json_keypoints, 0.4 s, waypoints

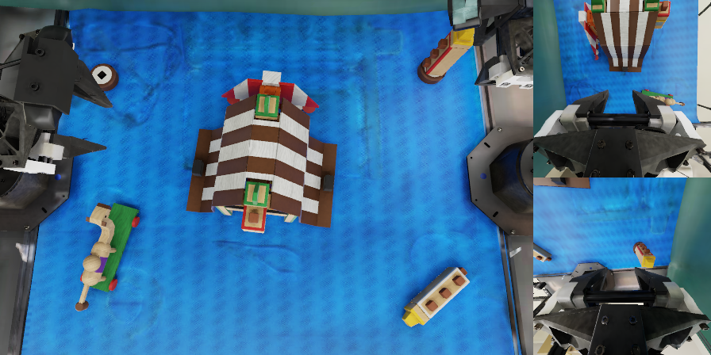R 147 -309 184, 1 1 -100, 100 -6 1, 59. L 24 226 230, 3 -45 -89, -99 8 -8, 48. Camera -138 9 678, 20 0 -98, 1 -100 0
{"right": {"points": [145.4, -311.0, 304.2, 107.7, -307.1, 183.8, 186.4, -311.6, 184.8]}, "left": {"points": [20.2, 279.8, 337.6, -9.3, 228.9, 227.7, 57.9, 223.8, 232.8]}}

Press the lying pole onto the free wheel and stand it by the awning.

{"right": {"points": [-8.5, -267.7, 277.3, -47.5, -301.8, 162.0, 26.6, -272.8, 155.9]}, "left": {"points": [20.2, 279.8, 337.5, -9.6, 229.0, 227.5, 58.2, 223.9, 232.6]}}
